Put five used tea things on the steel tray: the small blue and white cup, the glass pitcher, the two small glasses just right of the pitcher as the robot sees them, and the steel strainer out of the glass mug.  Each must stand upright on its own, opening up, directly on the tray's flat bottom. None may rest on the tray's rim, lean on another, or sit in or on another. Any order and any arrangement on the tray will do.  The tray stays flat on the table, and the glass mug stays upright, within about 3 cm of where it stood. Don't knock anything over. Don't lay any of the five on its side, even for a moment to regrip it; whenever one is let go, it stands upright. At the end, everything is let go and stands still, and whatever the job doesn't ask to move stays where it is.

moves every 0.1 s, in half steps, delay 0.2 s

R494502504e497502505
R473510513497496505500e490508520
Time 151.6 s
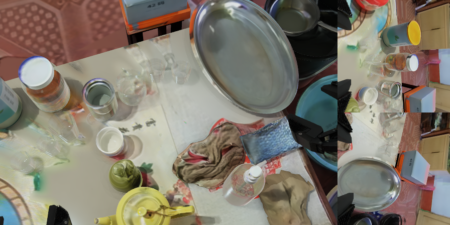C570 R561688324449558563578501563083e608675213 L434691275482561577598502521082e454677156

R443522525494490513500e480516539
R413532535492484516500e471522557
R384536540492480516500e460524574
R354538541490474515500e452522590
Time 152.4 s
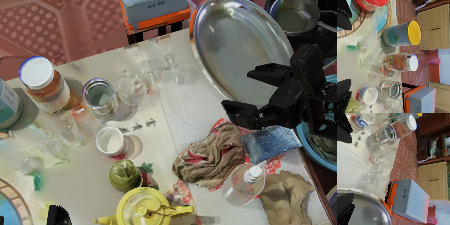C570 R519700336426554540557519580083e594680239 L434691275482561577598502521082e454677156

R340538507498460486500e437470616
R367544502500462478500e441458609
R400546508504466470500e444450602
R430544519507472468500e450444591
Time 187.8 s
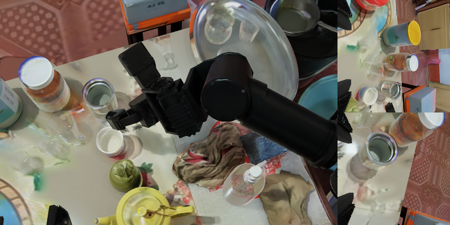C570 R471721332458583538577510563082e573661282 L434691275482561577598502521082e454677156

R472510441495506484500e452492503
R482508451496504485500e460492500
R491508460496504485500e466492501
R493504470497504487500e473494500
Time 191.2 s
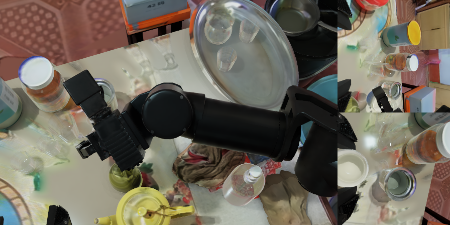C570 R462715317476591534582501557061e558653287 L434691275482561577598502521082e454677156

hold
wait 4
R517498511
R532498521
R546496530500498500490
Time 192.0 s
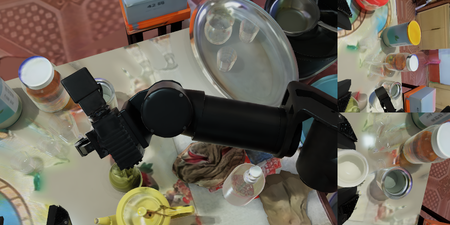C570 R464716317476591534582500557061e561651288 L434691275482561577598502521082e454677156

R550494530
R554492536e553478520
R552492535502498501490e552476517
R554492536
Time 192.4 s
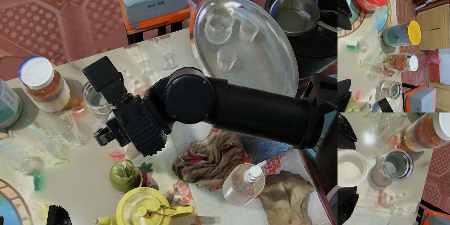C570 R474716324476591534582500558061e569650290 L434691275482561577598502521082e454677156

R554496531
R553494533499498502490
R554492536
R555490537500498500490
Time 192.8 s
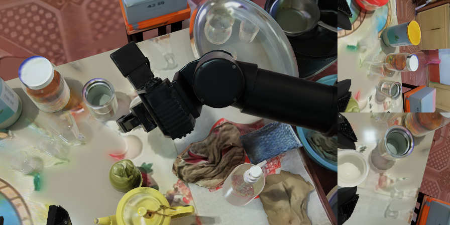C570 R486715331475591534581500559061e579646293 L434691275482561577598502521082e454677156

R554492536
R553492538502498501490
R554492536
R554492534
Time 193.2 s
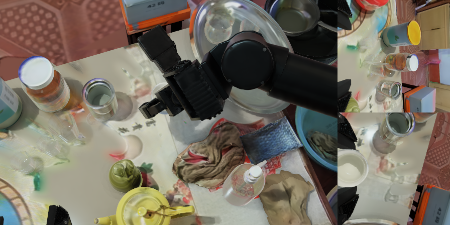C570 R496714337475591533580500560061e586643293 L434691275482561577598502521082e454677156

R554492536500498500490
R555492537
R554492539502498501490
R554492539
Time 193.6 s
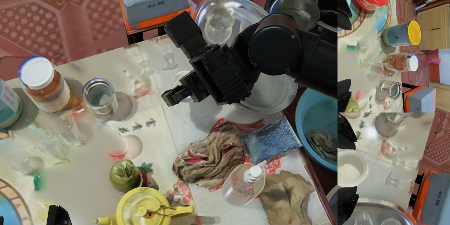C570 R509714345474591533579500562061e595639293 L434691275482561577598502521082e454677156

R555494537
R555492537500498500490
R555492537
R555492537
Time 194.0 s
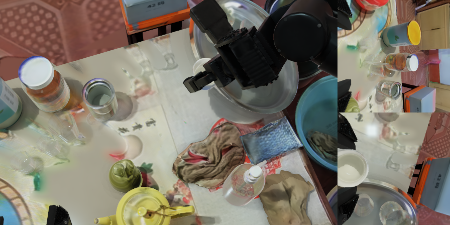C570 R520713352473591532578500563061e601635293 L434691275482561577598502521082e454677156

R556496535
R558496536500498500490
R558496536
R558498536
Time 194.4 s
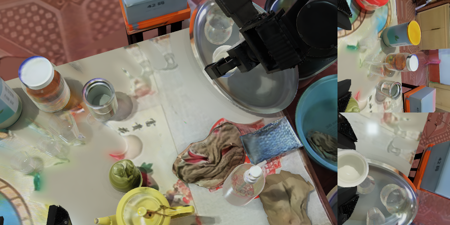C570 R530712358473591532577500564061e605632292 L434691275482561577598502521082e454677156

R557500533
R555510532500498500490
R553520533
R546536528
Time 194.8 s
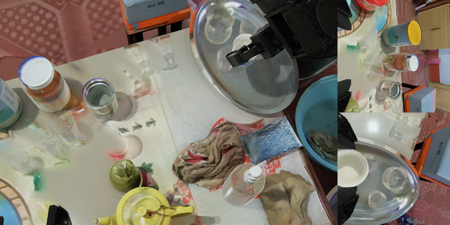C570 R543712366472590532576500565061e608629291 L434691275482561577598502521082e454677156

R542544523500498500490
R534554517
R529562513
R516556504
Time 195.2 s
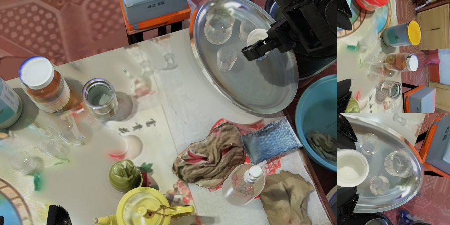C570 R552720372471590532575500566061e609630291 L434691275482561577598502521082e454677156

R511548501
R503540499
R501536498
R500522496
